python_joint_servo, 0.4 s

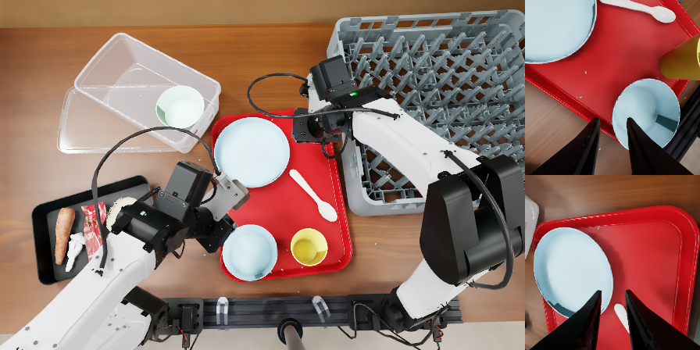R joints 20 109 76 -37 -13 21, 384 -66 91, 22 33 -92, 5 -94 -33, 27. L joints -27 65 36 -41 18 13, 180 96 104, 13 -43 -89, -70 -68 23, 30. Camera 65 29 789, 30 -1 -95, -2 -100 0
right.servo_j([0.350, 1.907, 1.324, -0.642, -0.222, 0.374])
right.gripper.move(0.027)
left.servo_j([-0.466, 1.131, 0.623, -0.715, 0.317, 0.219])
left.gripper.move(0.030)

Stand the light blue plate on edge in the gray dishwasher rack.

right.servo_j([0.359, 1.923, 1.309, -0.638, -0.237, 0.377])
right.gripper.move(0.026)
left.servo_j([-0.463, 1.135, 0.623, -0.711, 0.318, 0.219])
